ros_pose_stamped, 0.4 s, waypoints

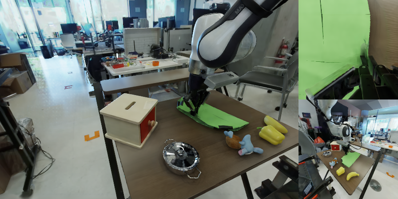R 669 109 31, -1 3 -100, -23 97 3, 9. Camera 260 455 357, 83 -31 -46, -36 -93 -3
pose: {position: {x: 0.6691, y: 0.1090, z: 0.0315}, orientation: {x: 0.114, y: -0.993, z: -0.013, w: 0.002}}
gripper: {position: 0.0089}

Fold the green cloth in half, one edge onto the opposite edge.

pose: {position: {x: 0.6726, y: 0.1053, z: 0.0298}, orientation: {x: 0.110, y: -0.994, z: 0.002, w: -0.001}}
gripper: {position: 0.0001}
